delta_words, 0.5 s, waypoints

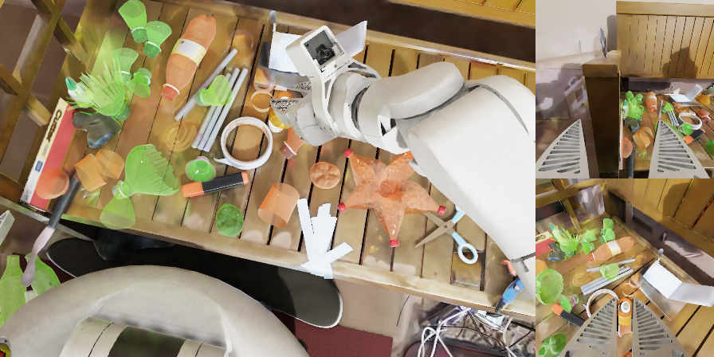R 27 661 325, -35 82 45, 79 0 61, 23. L -399 603 139, 20 35 92, 98 0 -21, 119. Camera 809, 0 96 29, 100 0 0

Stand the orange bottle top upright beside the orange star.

R right 146 down 17 tipaway 0 close 4
